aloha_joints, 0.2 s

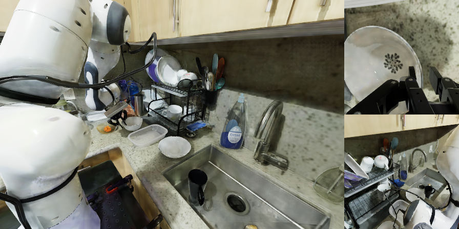R joints 30 33 27 -119 -66 143 19, 365 479 58, 37 -3 -93, -93 3 -37, 26. Camera 56 -327 507, 63 66 -41, 73 -68 2
[0.516, 0.568, 0.473, -2.077, -1.154, 2.499, 0.331, 0.29]

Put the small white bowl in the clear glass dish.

[0.540, 0.582, 0.447, -2.063, -1.187, 2.519, 0.367, 0.29]
